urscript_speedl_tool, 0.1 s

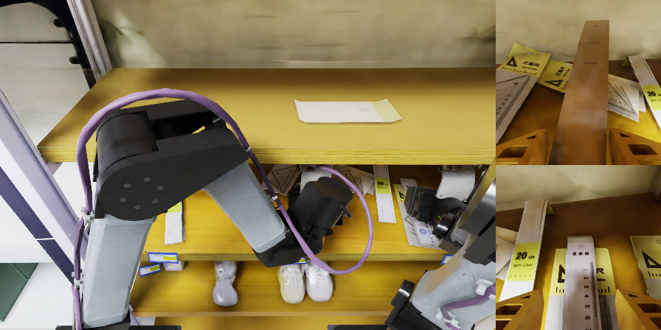R 382 459 431, 16 43 89, 98 1 -18, 45. L 153 445 441, 35 26 90, 93 -20 -30, 37. Camera 526, -1 65 76, 100 1 0

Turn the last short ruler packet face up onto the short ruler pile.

speedl(in_tool([0.000, 0.000, 0.000, 0.00, 0.00, 0.00]), a=5) # right
rq_move(130) # right
speedl(in_tool([-0.004, -0.030, -0.052, -0.13, -0.15, -0.61]), a=5) # left
rq_move(184) # left
